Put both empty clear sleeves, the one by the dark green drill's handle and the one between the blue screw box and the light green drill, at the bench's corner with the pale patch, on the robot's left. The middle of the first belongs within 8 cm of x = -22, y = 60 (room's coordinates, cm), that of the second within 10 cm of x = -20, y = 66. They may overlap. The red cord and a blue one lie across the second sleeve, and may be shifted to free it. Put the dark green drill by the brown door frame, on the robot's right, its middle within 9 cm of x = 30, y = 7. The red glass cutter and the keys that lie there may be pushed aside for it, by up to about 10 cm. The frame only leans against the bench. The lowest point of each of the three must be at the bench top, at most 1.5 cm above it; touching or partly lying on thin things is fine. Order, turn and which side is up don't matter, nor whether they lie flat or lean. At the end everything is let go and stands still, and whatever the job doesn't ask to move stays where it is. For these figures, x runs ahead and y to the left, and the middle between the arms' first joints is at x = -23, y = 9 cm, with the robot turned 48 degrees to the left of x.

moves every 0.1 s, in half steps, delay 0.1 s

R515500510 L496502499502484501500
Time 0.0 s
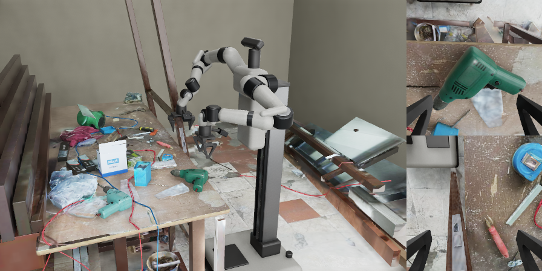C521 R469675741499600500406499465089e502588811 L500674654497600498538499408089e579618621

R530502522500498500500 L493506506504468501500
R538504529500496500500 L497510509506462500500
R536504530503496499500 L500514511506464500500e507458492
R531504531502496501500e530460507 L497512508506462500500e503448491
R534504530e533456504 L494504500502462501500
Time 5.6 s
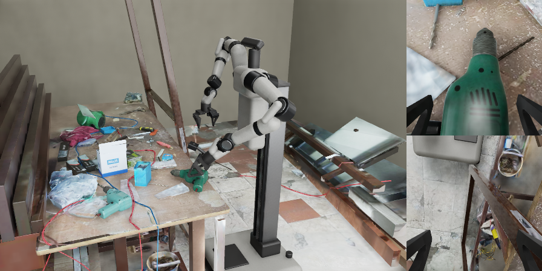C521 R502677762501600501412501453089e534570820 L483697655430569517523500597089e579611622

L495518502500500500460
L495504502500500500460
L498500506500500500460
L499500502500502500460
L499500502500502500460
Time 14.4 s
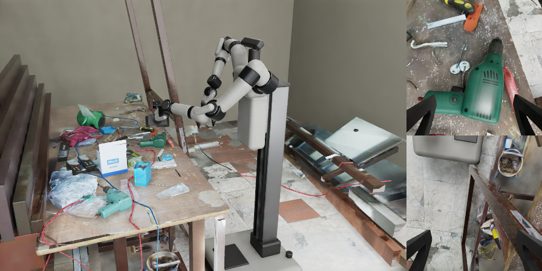C521 R502677762501600501412501453089e534570820 L432677763484566574598502519082e512628678

L509504505
L507504505
L507504505
L505502504
L504504501
hold
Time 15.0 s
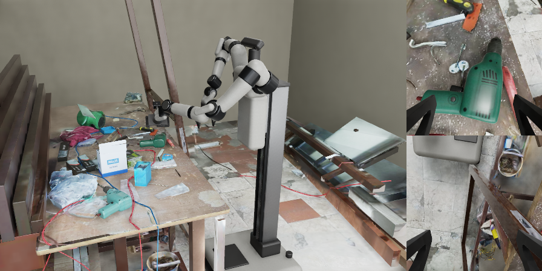C521 R502677762501600501412501453089e534570820 L433677763485566574598501519082e513628677

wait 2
L510504472496500499500
L519508443491500497500
L518512422486500497494
L514512416485500499494
L518506422487500500493
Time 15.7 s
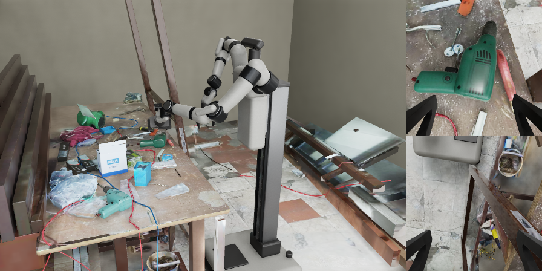C521 R502677762501600501412501453089e534570820 L437679754487570570598500518078e515627670

L518506422487500500500
L517508421487500500494
L517508421487500500500
L520508422487500500493
L520506422487500500500
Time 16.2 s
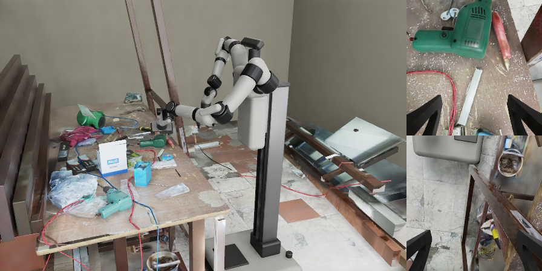C521 R502677762501600501412501453089e534570820 L442681736489577563598500517069e520624657

L518506422487500500494
L518506422487500500500
L518506423487500500494
L520504424487502500500
L520504424487502500493
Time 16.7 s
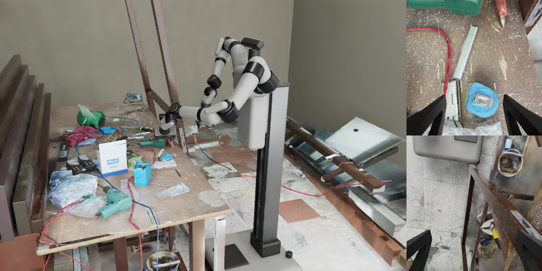C521 R502677762501600501412501453089e534570820 L448684718491583555598500517059e526620647

L517502425487502500500e530486464
L517504425487500500494e531486467
L517504425489500502500
L519506420487500501494
L518504422487502500495
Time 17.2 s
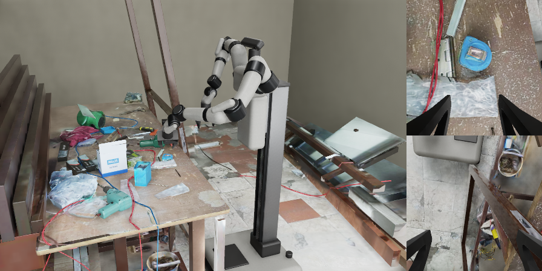C521 R502677762501600501412501453089e534570820 L454686701493588547599499517050e533615639

L515500425487502501493
L516502423487502501500
L520504424487502500494
L518502423487500500500
L517502425487502501494
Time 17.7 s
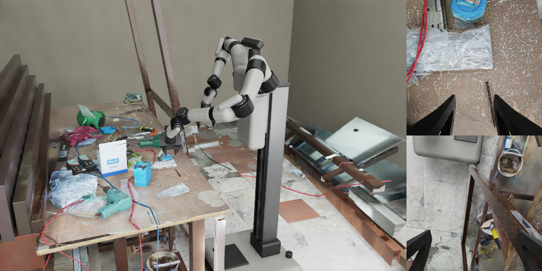C521 R502677762501600501412501453089e534570820 L459688682495592538599499517039e539609633

L519502426487502501500
L520504424487502501494
L518502423487502500500
L513506424487502500493
L510508422487500501495e521496489
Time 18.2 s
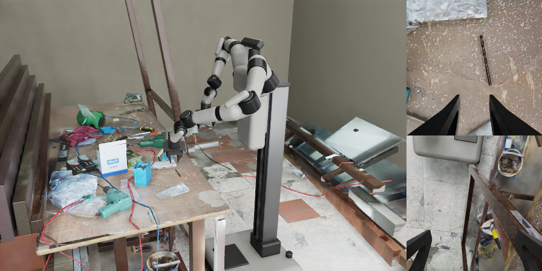C521 R502677762501600501412501453089e534570820 L464690665496596529599499515030e545605629

L508514422489500500500e519502490
L506518427492500499500
L501526428492500499500
L497526428494500500500
L492526435
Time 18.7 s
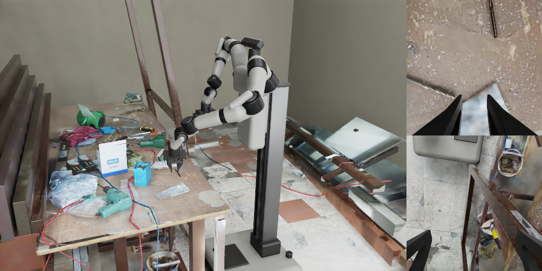C521 R502677762501600501412501453089e534570820 L466695645497598521599500515026e548605628

L492524448496502500500
L492520463
L493510485
L493506485
L494506483497502501500
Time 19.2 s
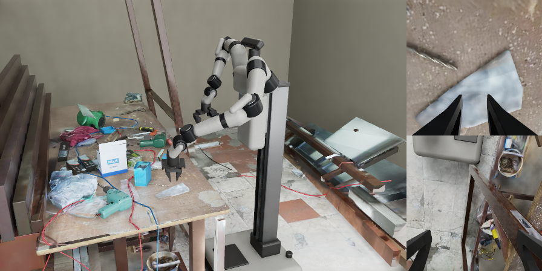C521 R502677762501600501412501453089e534570820 L465699636498598519599499515026e547608628

L492508480
L495508485
L493506489
L495504492
L495502492497500501500
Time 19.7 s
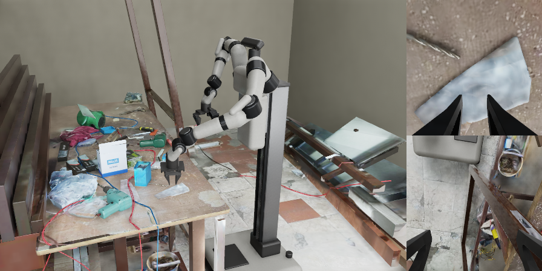C521 R502677762501600501412501453089e534570820 L465701632498598518599500516026e546609628

L495502492
L495502492
L495502490
L495500496
L496500500
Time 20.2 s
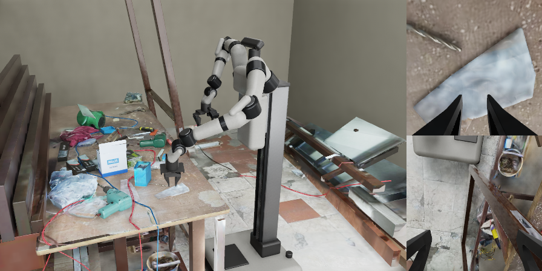C521 R502677762501600501412501453089e534570820 L464702629498599517599500516026e546610629

L495500502
L496498500
hold
hold
hold
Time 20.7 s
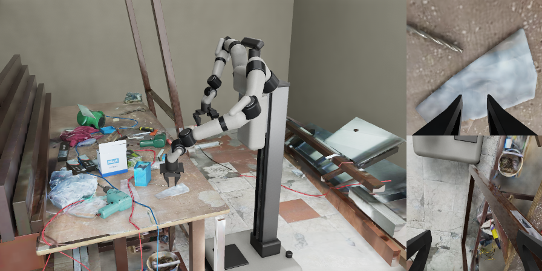C521 R502677762501600501412501453089e534570820 L464702630497599517599500515026e545611629

L498512499
L496528500
L497540503
L497542509
L498528506
L504522506
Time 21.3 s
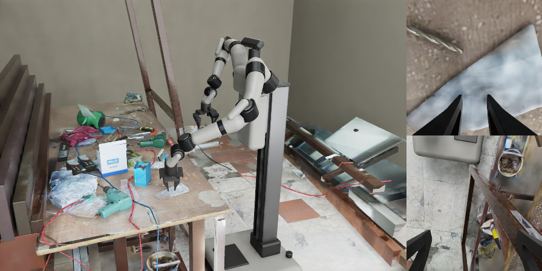C521 R502677762501600501412501453089e534570820 L463707629498599516599500515026e544613630

L521518501
L532516499
L551518493501484498500
L564520488501468496500
L572520480500460496500
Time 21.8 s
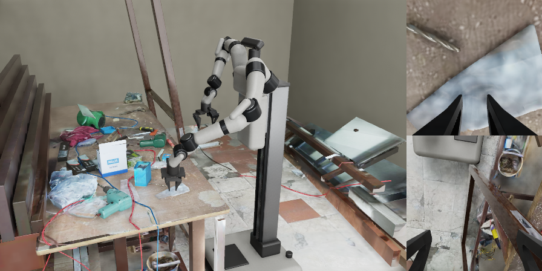C521 R502677762501600501412501453089e534570820 L466707629494598516598503521026e547612628

L573520480500460494500
L573520480500460494500
L573520480500460496500
L575520481500460496500
L577522482500460494500
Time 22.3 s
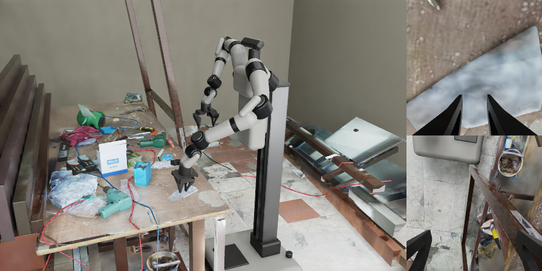C521 R502677762501600501412501453089e534570820 L477707625487598514585503552026e557608624

L577522482500460494500
L576522484500458494500
L579522482501458492500e544502491
L581522483501458492500e543502493
L581524483501460492500
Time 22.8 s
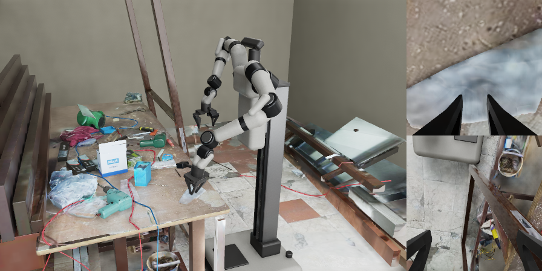C521 R502677762501600501412501453089e534570820 L489707621482598510563503578026e566605622

L583524484501460492500
L564474489501474492500
L547426494499490491500
L517434495
L487462489
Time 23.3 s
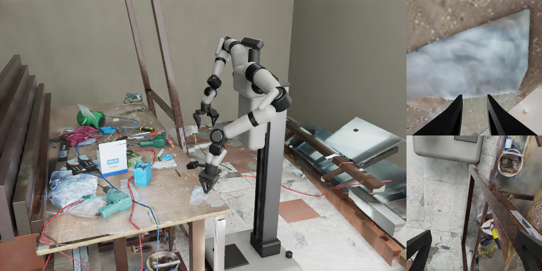C521 R502677762501600501412501453089e534570820 L502701620485599508545500589026e574599621

L501502496
L509512503
L500500500500500500500
L500500500
hold
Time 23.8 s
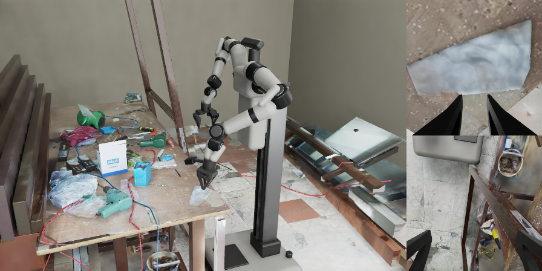C521 R502677762501600501412501453089e534570820 L500698618483598506545502589026e574597621

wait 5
L472502500502494505500
L441502499502486511500
L420502502502482518500
L423502508504484518500
L428508505505484517500
L427506501503482516500
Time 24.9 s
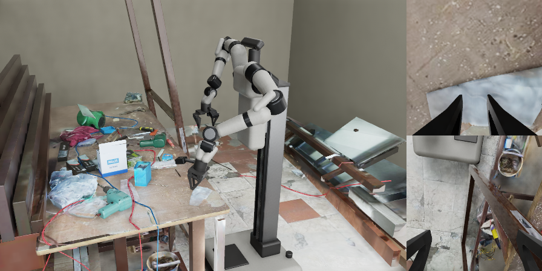C521 R502677762501600501412501453089e534570820 L486699618472596506534504594026e569604621

L423504506505484517500
L424504508505484517500
L424504504504482518500
L423504506504482518500
L425506506505484517500
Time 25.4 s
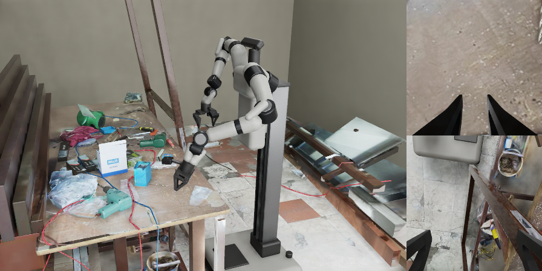C521 R502677762501600501412501453089e534570820 L468699617457590503519506598026e561614623

L425506506505484517500
L423504506505484517500
L423502506505484517500
L423502506504482518500
L423502506502482518500e457548535
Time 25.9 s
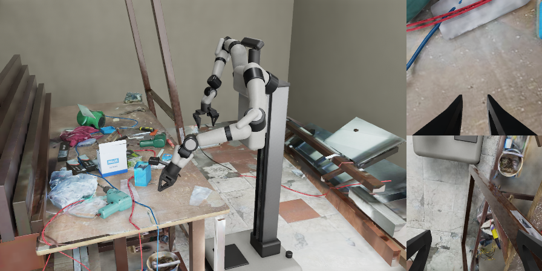C521 R502677762501600501412501453089e534570820 L449700618445583499504504600026e552624629

L431506507503484516500
L443506509504488512500
L456506505503490510500
L472500500500494506500
L475496499500494506500
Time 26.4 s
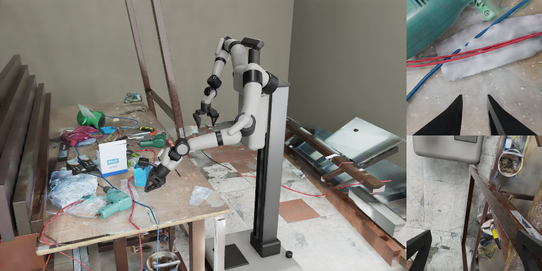C521 R502677762501600501412501453089e534570820 L436701619436577494493501600026e543631636

L475498497500494506500
L475498497500494506500
L477496500500494504500
L480492497499494504500
L482490498499496504500
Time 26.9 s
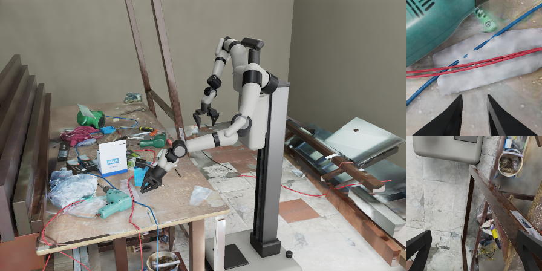C521 R502677762501600501412501453089e534570820 L431702619434575492489500599026e539633639

L482492496
L485494494499496504500
L484492496500496506500e492508510
L485494501
L493500502
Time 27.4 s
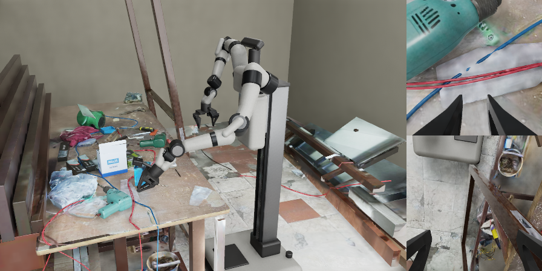C521 R502677762501600501412501453089e534570820 L427700618432572490486500599026e537633641

L499504504
hold
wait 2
L497510497500490500500
L491522495500478500500
L485528494500472500500
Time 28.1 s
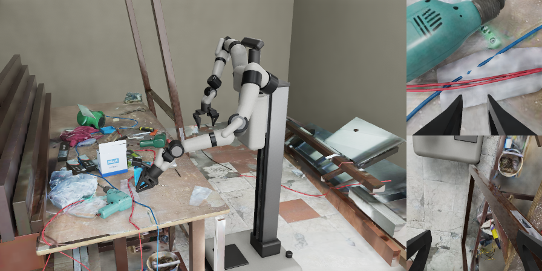C521 R502677762501600501412501453089e534570820 L426701617432572487481500598026e535634643

L485526501500472500500
L489522502500484500500
L492524504
L503520497
L513516499501498496500
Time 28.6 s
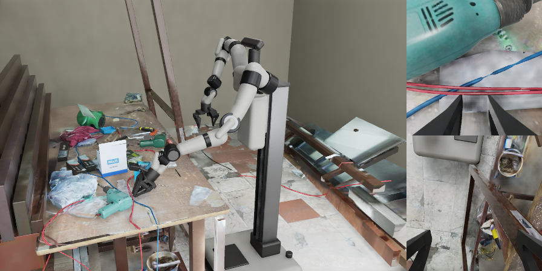C521 R502677762501600501412501453089e534570820 L423706616433570476467501594026e528635650

L522514491501496496500e516520497
L530516483501494496500e521524495
L540520466501488496500
L550518452500484494500
L554520445500484494500
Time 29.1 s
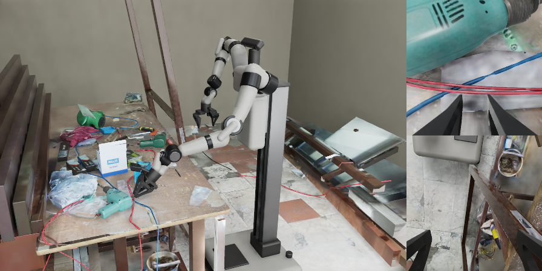C521 R502677762501600501412501453089e534570820 L425706613433570474463499593026e531638649

L555518448500484494500
L555518450500484496500e534528494
L555518450500484496500e533530497
L555516456500486496500
L549512460500488496500
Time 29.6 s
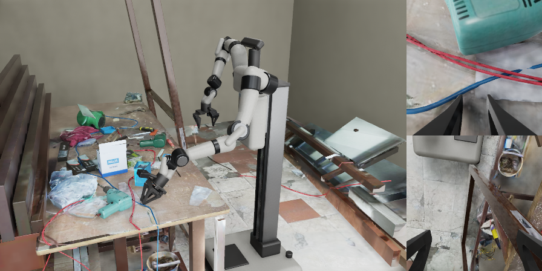C521 R502677762501600501412501453089e534570820 L436707602438571466452499588025e538643646

L551516459500492496500
L547514466500496496500
L542516473e526524503
L528518481e512524513
L522520493
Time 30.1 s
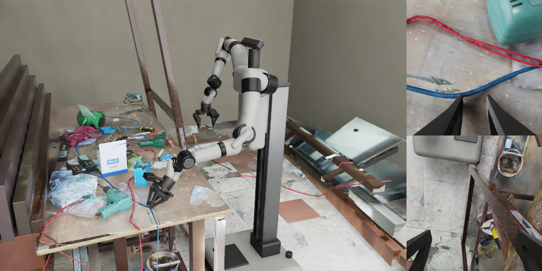C521 R502677762501600501412501453089e534570820 L443707594440571463448500585025e544646645

L520516503
L523518500
L522520498
L523520496e508518514
L525522496e509522516
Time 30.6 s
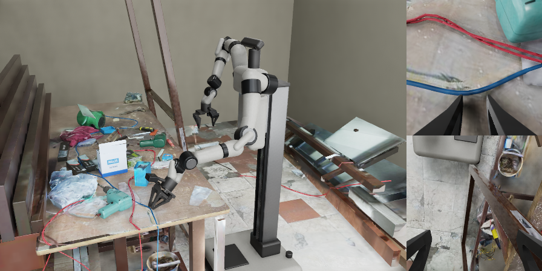C521 R502677762501600501412501453089e534570820 L445707593439570464449500586025e546648646

L526524499
L523522500
L523522502
L521522501502500494500e507514511
L519526501502500494500e505512510
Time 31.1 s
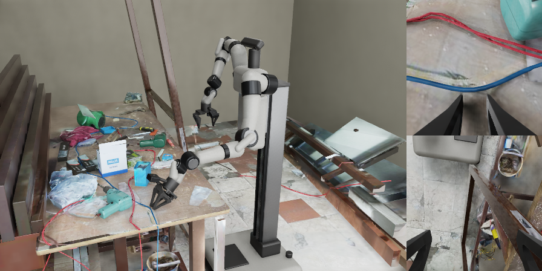C521 R502677762501600501412501453089e534570820 L446707592438570463449500586025e547650647

L515528501502498494500
L515524501502498494500
L500500500500500500500
L500500500
L506514500
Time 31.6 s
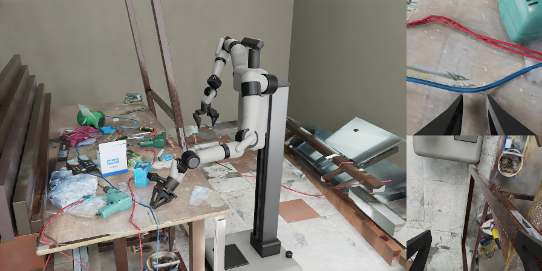C521 R502677762501600501412501453089e534570820 L447707592438570463449500586025e547651648

L503504497
L503504497
L505502498
L504504500
L503502499
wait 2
L481482512501502498500
L459462523501506498500
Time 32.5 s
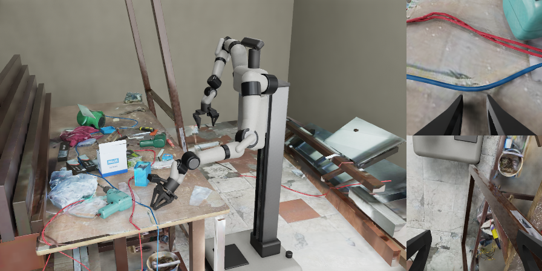C521 R502677762501600501412501453089e534570820 L447707592438570463449500586025e546651648

L443466539501510498500
L435472544500514500500
L444484543501512498500e456486520
L450488537502512501500e462490522
L455486536503510503500
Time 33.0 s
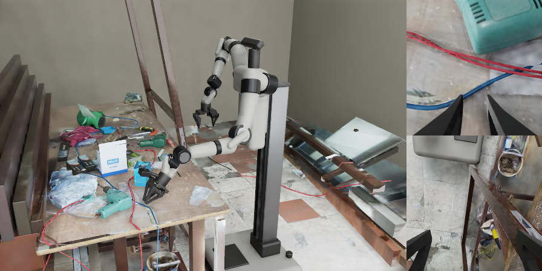C521 R502677762501600501412501453089e534570820 L436705600438572468456502590025e539648650

L472486519
L476486513499504502500
L475488516500506500500
L472488519501506503500
L473484516501506503500
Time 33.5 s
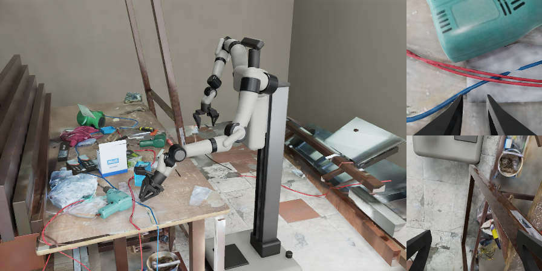C521 R502677762501600501412501453089e534570820 L432705605438573472459501591025e534646652

L479486511
L481486510e488498510
L481486510499504502500e489500513
L482490513
L485492512
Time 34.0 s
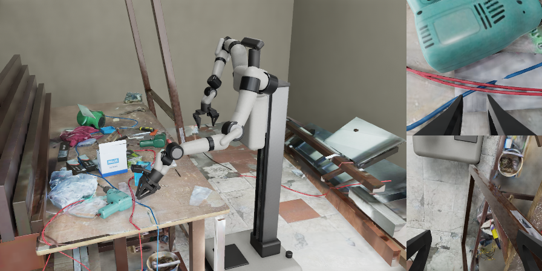C521 R502677762501600501412501453089e534570820 L428704607437573473462502593025e532645654

L488492508
L489488502
L489486500
L492488499
L492488499
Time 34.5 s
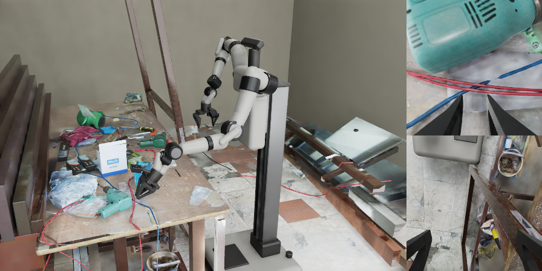C521 R502677762501600501412501453089e534570820 L428704608437573474463501593025e531644655

L492488499
L494490500
L496494500
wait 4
L498510499499502502500
L496520499501504503500
